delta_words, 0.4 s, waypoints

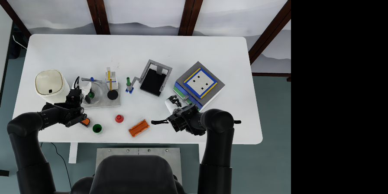R 209 1108 390, 75 61 25, -66 72 22, 57, tips -55 116 179, -60 191 193, -61 125 142, -81 131 131, -100 135 121. L -257 1110 435, 34 94 1, -9 2 100, 25, tips 44 111 194, 51 165 206, 49 121 147, 71 121 140, 92 120 134. Camera 1165, 1 93 36, 100 -1 0

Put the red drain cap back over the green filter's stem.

R right 0 tipaway 0 open 4t500501500i500500500 L left 2 up 45 away 2 tipaway 1 open 10t500499500i500501500
